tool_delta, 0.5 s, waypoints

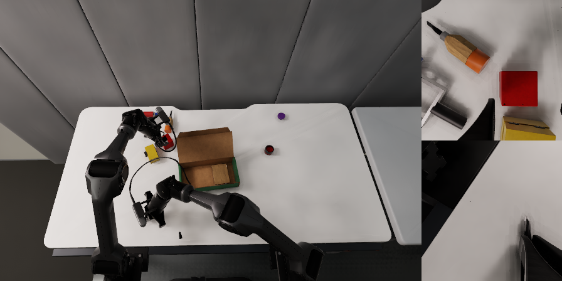R -234 1007 217, -46 85 -27, -50 1 87, 7. L -203 944 542, 28 94 19, 57 0 -82, 69. Camera 1025, 1 87 49, 100 -1 0

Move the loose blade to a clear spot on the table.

R495505499498500501493 L500500500500500500499
